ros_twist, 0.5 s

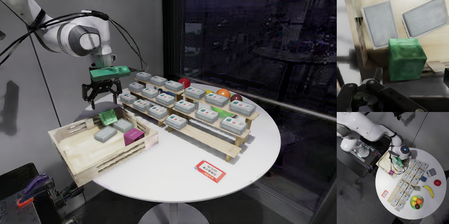R 482 192 99, -5 4 -100, -99 13 5, 83. Camera 200 -490 453, 60 64 -49, 73 -69 -1

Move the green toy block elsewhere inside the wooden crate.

twist: {linear: {x: 0.002, y: 0.000, z: -0.041}, angular: {x: 0.01, y: -0.01, z: 0.00}}
gripper: {position: 0.084}
